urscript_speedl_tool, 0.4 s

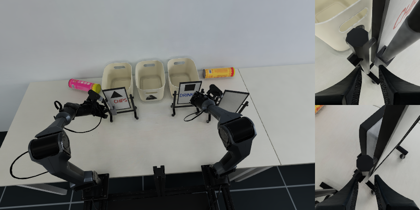R 283 799 510, 54 77 34, 54 -1 -84, 25. L -319 804 504, 39 77 50, 80 -2 -59, 25. Camera 941, -2 84 55, 100 3 0

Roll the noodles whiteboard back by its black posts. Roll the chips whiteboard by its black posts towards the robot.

speedl(in_tool([0.002, 0.000, 0.005, 0.02, 0.00, -0.01]), a=5) # right
rq_move(223) # right
speedl(in_tool([0.001, -0.003, 0.008, -0.01, -0.01, -0.01]), a=5) # left
rq_move(223) # left
